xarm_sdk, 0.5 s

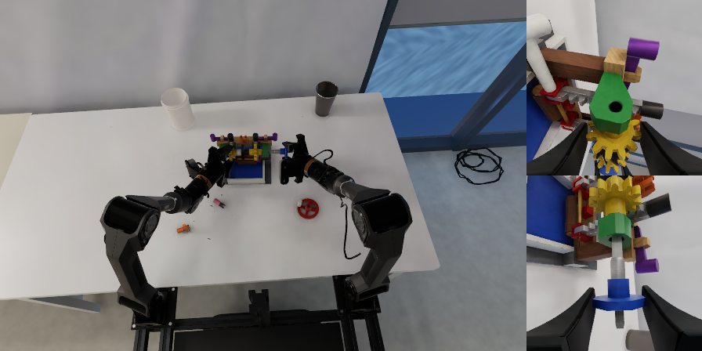R 434 -125 138, 76 47 -44, 52 -3 85, 46. L 432 64 142, 82 -55 -19, 24 1 97, 53. Camera -124 -39 979, 49 0 -87, -5 -100 -3
right.set_servo_cartesian([434.2, -125.2, 137.6, 117.5, -15.6, 113.6])
right.set_gripper_position(391)
left.set_servo_cartesian([432.2, 64.4, 141.9, 101.2, 8.1, 57.8])
left.set_gripper_position(450)

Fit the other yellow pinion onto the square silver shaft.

right.set_servo_cartesian([435.3, -115.5, 138.1, 117.2, -15.4, 113.8])
right.set_gripper_position(0)
left.set_servo_cartesian([433.6, 64.4, 140.9, 101.2, 7.9, 57.8])
left.set_gripper_position(108)
